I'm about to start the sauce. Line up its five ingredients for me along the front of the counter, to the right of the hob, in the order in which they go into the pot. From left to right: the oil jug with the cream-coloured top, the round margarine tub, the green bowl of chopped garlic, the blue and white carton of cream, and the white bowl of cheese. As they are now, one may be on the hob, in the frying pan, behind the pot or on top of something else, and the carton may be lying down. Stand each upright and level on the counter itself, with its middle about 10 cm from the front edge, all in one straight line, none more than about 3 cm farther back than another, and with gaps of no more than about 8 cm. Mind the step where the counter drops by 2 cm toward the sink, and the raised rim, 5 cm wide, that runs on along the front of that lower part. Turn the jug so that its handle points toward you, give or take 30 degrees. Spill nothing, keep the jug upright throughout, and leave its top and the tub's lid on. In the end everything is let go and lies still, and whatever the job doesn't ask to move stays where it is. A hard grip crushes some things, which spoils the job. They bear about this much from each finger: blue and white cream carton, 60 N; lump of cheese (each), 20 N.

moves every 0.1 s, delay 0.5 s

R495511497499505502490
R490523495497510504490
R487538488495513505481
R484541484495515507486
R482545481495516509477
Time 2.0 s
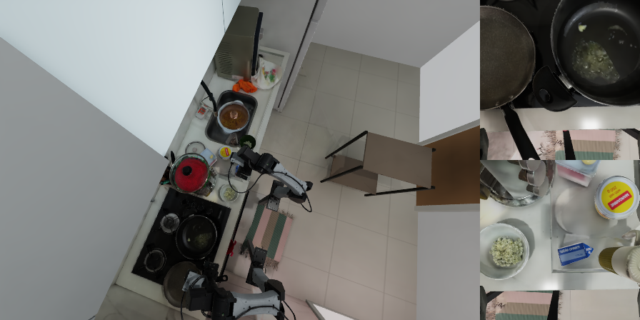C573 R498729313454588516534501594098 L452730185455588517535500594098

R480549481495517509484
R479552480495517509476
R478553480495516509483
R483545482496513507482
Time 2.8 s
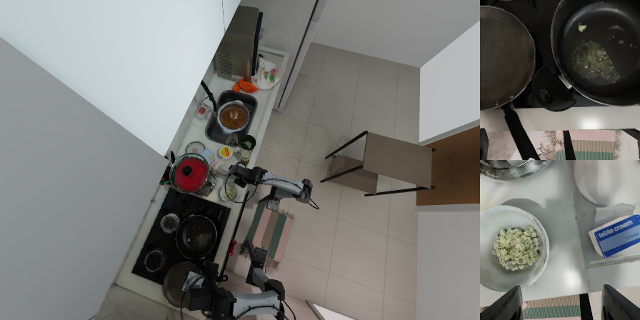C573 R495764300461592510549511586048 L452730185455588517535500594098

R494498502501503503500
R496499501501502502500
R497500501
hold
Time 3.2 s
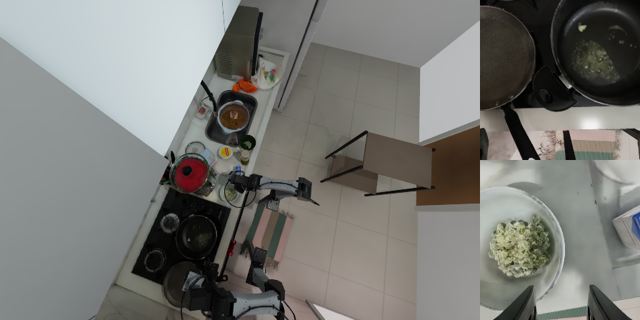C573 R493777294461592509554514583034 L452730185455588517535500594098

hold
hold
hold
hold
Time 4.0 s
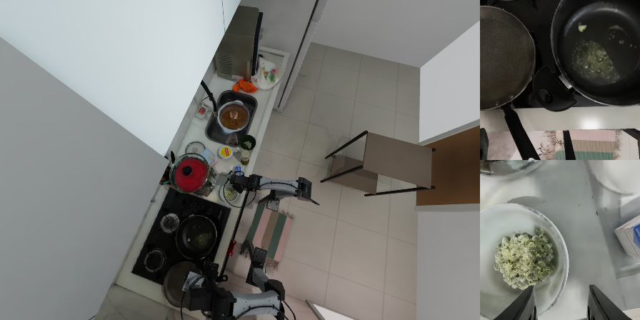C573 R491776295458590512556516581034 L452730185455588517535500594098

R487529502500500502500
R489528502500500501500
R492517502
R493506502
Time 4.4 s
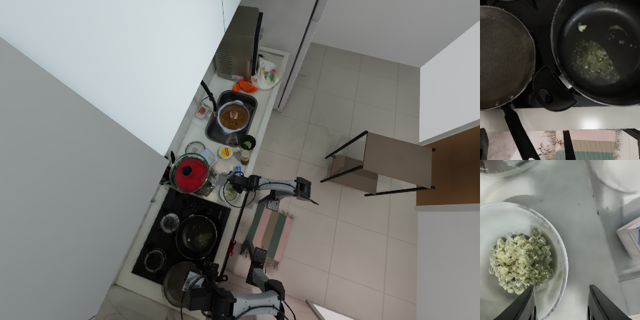C573 R491781295459590512557515581034 L452730185455588517535500594098

R493498501501500504500
R495497501
R498498501
R499498500
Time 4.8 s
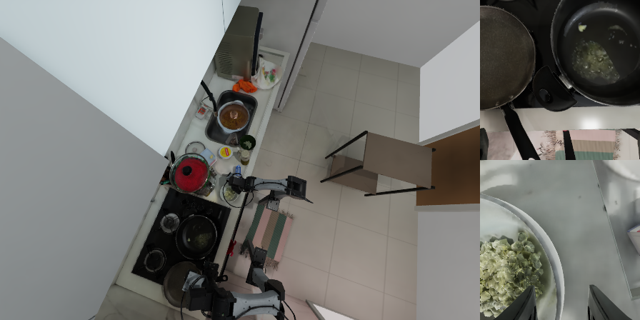C573 R490792295461591511557514581034 L452730185455588517535500594098

hold
hold
R500499500500500500465
R500499500500500500465
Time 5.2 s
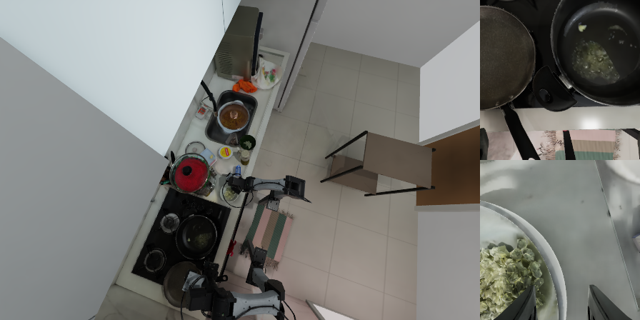C573 R488793296459591512557515581034 L452730185455588517535500594098

R500499500500500500487
R501500500500499499494
R501500500500499499494
R501500500500499499494
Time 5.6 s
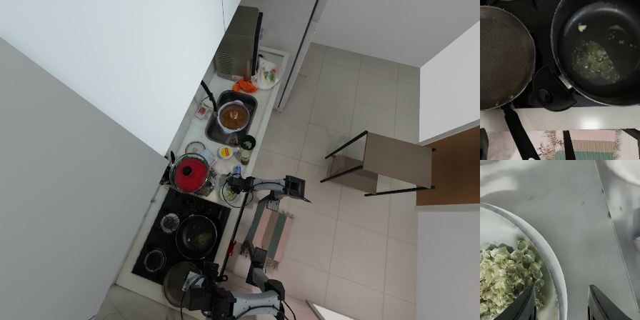C573 R488793296459590512557515581024 L452730185455588517535500594098

R504492500499499498494
R507485499499499497494
R504475499499499498494
R499466500500499501494
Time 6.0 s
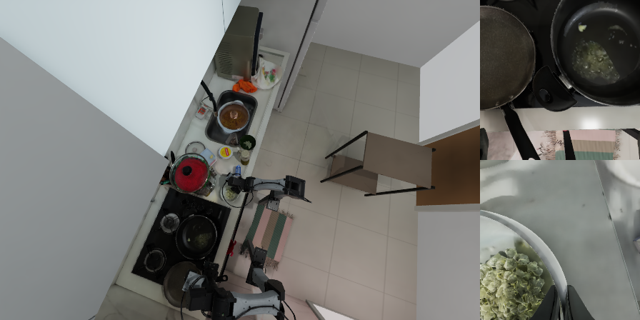C573 R487793296458590512557516581006 L452730185455588517535500594098

R493467501500499504494
R489471502501500506494
R489477502500500507494
R489480502500500506494
R488480501500499507494
R487480501500499508494
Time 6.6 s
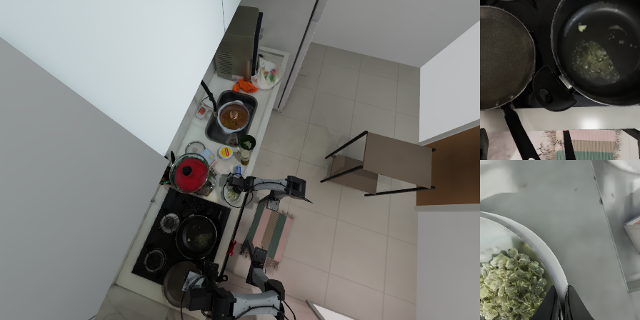C573 R491791295464593511558513581006 L452730185455588517535500594098

R487481501500499508494
R490487501500499506494
R493493500500499503494
R496499499
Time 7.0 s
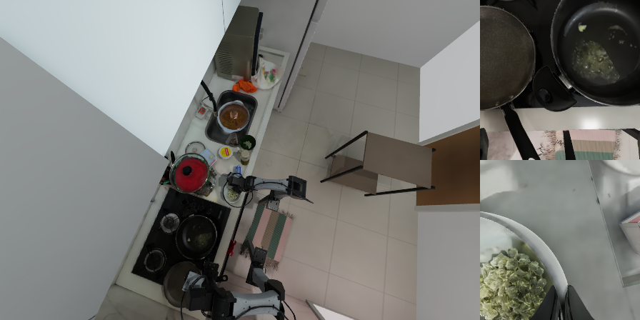C573 R491789295465593511558512580006 L452730185455588517535500594098

R497500499
R498500499
R498500499
R498500499
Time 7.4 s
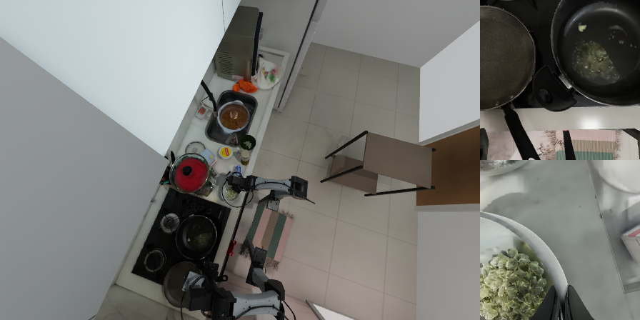C573 R489785296460591512557514581006 L452730185455588517535500594098

R498500499
R498500499
R498500499
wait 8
R504493513500504498494
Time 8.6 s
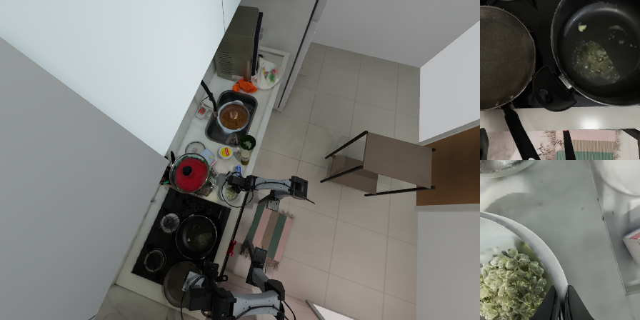C573 R488784296459590512556515581006 L452730185455588517535500594098

R507486526499508497494
R508474544499514497494
R512470554499518495494
R513472557498519493494
R514477556497519492494
R512482556496519492494
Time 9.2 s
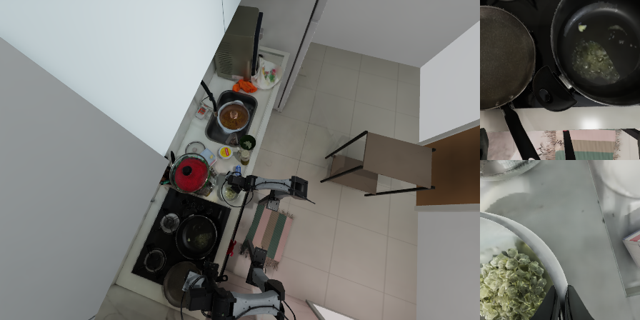C573 R488783297458590512557516580006 L452730185455588517535500594098

R511484556495520492494
R508486558495522493494
R507487559495523493494
R510491561495525494494
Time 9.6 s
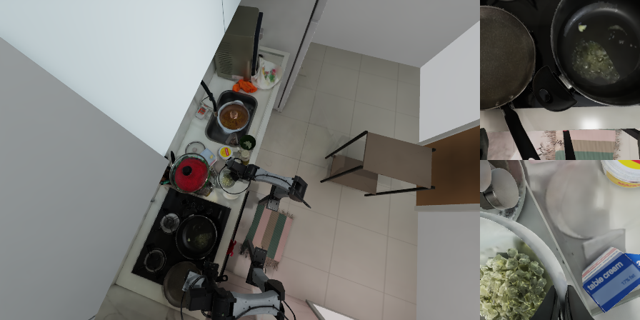C573 R487769317458588523573518567006 L452730185455588517535500594098

R514495563495526494494
R524504564496527494494
R532511565496527494494
R543520560496526494494
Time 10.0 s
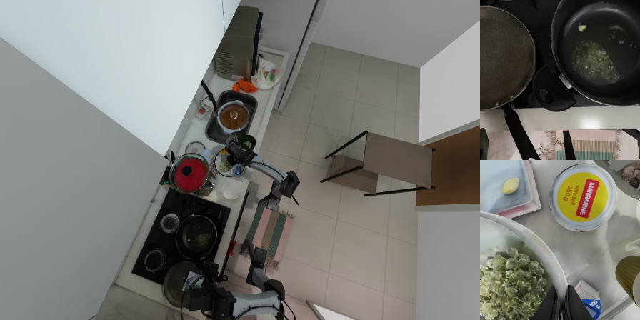C573 R486760339463588530585518550006 L452730185455588517535500594098

R549525558497525494494
R553529553497523494494
R552529553498522495494
R551528553499522497494
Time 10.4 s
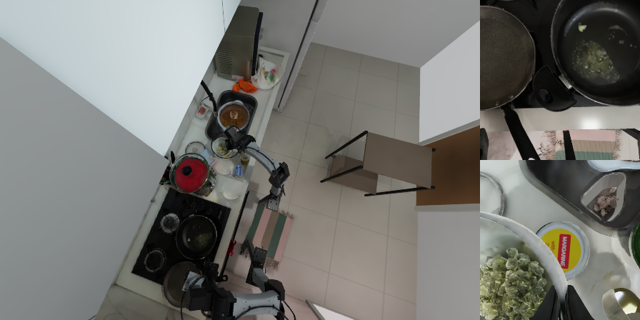C573 R486754361469588537593521529006 L452730185455588517535500594098

R551528554501522498494
R552528553501521498494
R553528552501521497494
R554529551501521497494
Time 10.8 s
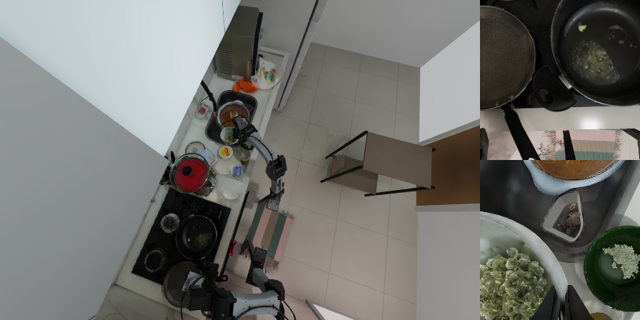C573 R500761380481590540598518506006 L452730185455588517535500594098

R555530549501521497494
R556531547500521497494
R557531547500521497494
R555532547501520497494
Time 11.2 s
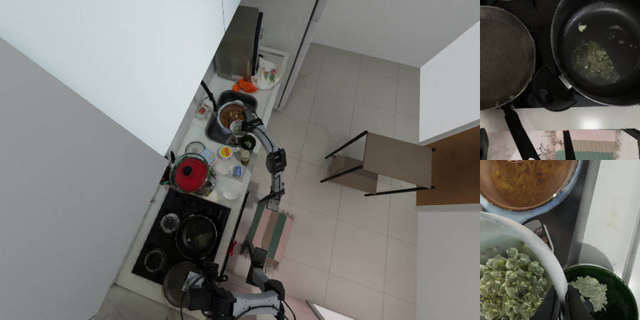C573 R516770395489591541597518486006 L452730185455588517535500594098

R553533544501520497494
R538538530501515497494
R523542517500510497494
R512541502498506497494
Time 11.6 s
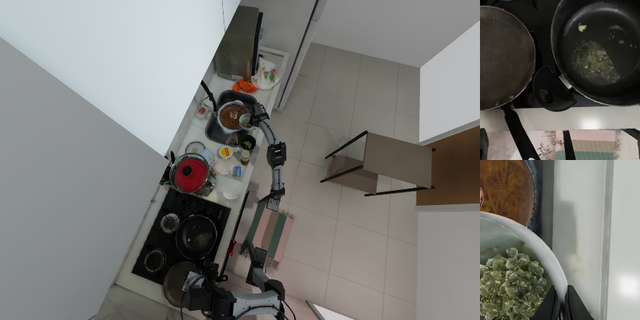C573 R535779413498590542593518467006 L452730185455588517535500594098

R507542496496504497494
R506535494496504497494
R506527494496504497494
R506520495497504497494
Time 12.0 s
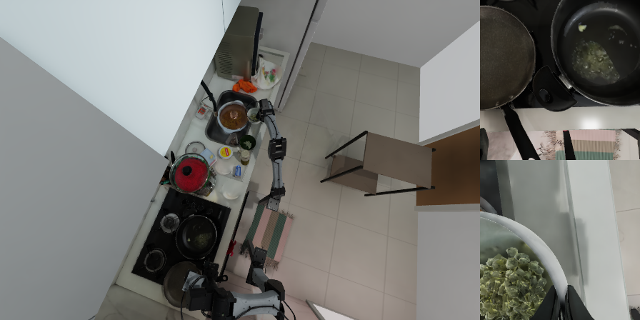C573 R547787424503589545587519455006 L452730185455588517535500594098

R506517496497504497494
R506518495497504497494
R506518494496504497494
R506517494496503497494
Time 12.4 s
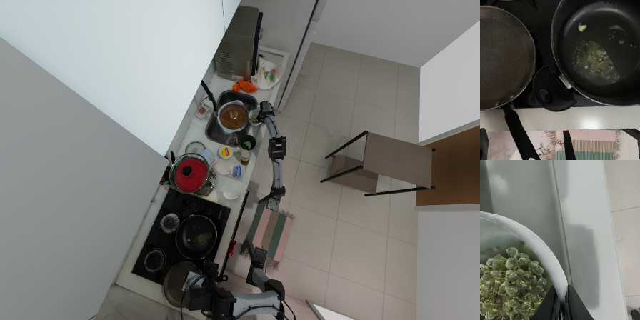C573 R548794425504590544587518454006 L452730185455588517535500594098

R505513494497502497494
R503507495498501498494
R502505496
R502505494497500498528
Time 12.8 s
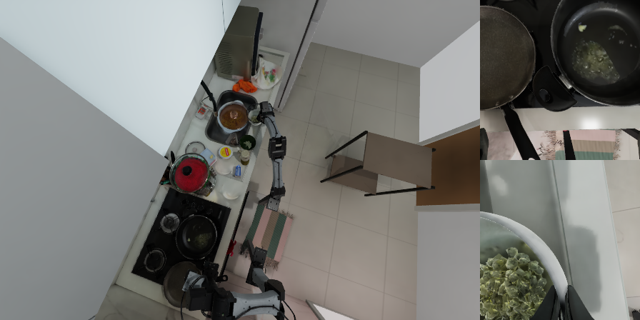C573 R548795425505589544586519453006 L452730185455588517535500594098

R502505494497500498528
R502505494497500498520
R500504494
R499503495
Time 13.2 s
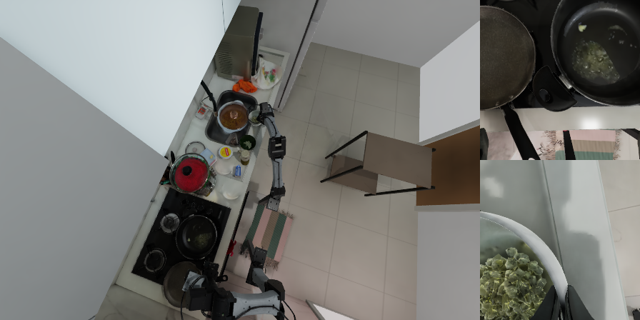C573 R549798425506590544585518451006 L452730185455588517535500594098

R499502495
R498502495
R498502495
R499502496
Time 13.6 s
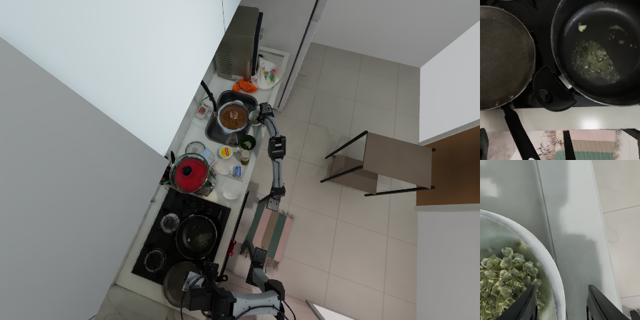C573 R550798425508590544585516450033 L452730185455588517535500594098

R499502496
R500501497
R499501499
hold
hold
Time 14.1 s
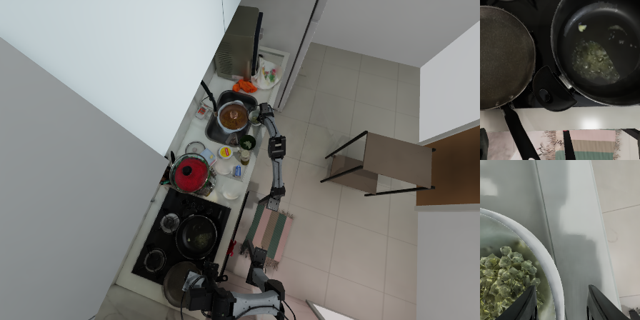C573 R550798424509590543585515450033 L452730185455588517535500594098

hold
hold
R500488496
R499475492499500500500
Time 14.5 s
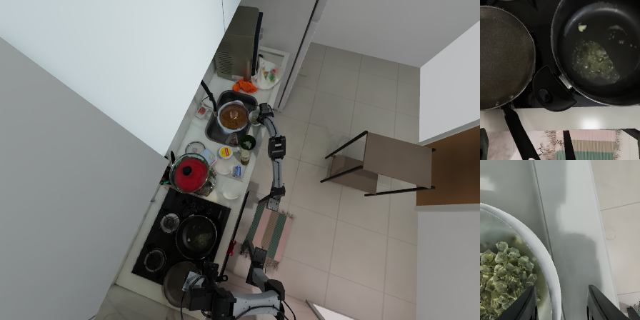C573 R550799423509590542585515450033 L452730185455588517535500594098

R496461484501499500500
R492444480504499500500
R486435468507498499500
R483434459509498499500
R480440448509498498507
R478445447510498498507
R478446448511498498508
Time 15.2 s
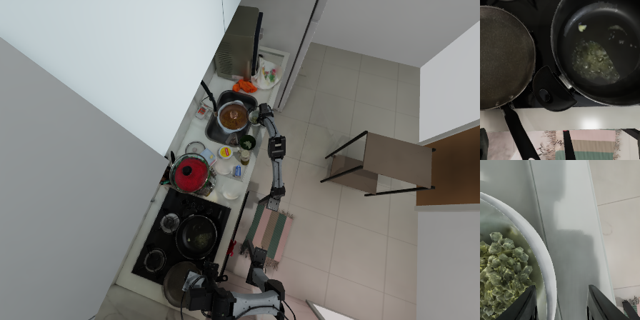C573 R549798420509592539586513450033 L452730185455588517535500594098

R479446448512499498500
R480446447512500498506
R482449444510501498500
R484453440509501498505
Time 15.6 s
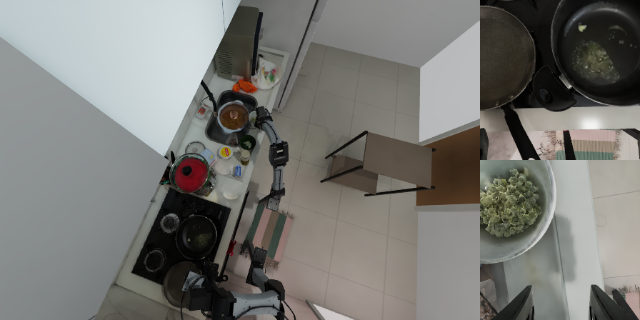C573 R542784402509592538589510456038 L452730185455588517535500594098

R486458436507501497500
R488462433507502497506
R488464434507503497505
R488470433507503497507
